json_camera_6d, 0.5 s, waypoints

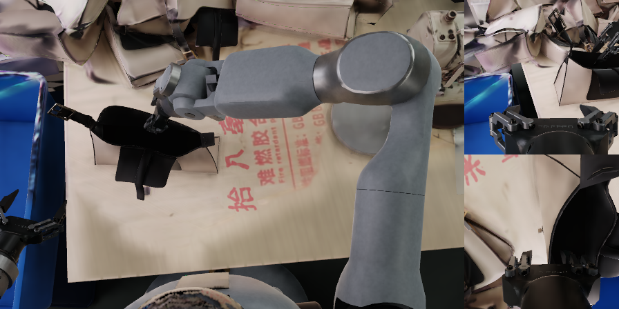R -181 -87 1214, -41 10 91, -25 94 -22, 50. L -386 82 1113, 18 -62 76, 98 21 -6, 102. Camera 1264, 0 -23 -97
{"right": {"position": [-0.181, -0.087, 1.214], "rotation": [0.877, 0.321, 0.359, -0.253, 0.941, -0.223], "gripper": 0.050}, "left": {"position": [-0.386, 0.082, 1.113], "rotation": [0.122, -0.756, -0.643, 0.977, 0.206, -0.057], "gripper": 0.102}}

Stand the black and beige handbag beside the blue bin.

{"right": {"position": [-0.152, -0.094, 1.150], "rotation": [0.877, 0.320, 0.358, -0.252, 0.941, -0.224], "gripper": 0.051}, "left": {"position": [-0.386, 0.082, 1.113], "rotation": [0.122, -0.756, -0.643, 0.977, 0.206, -0.057], "gripper": 0.102}}
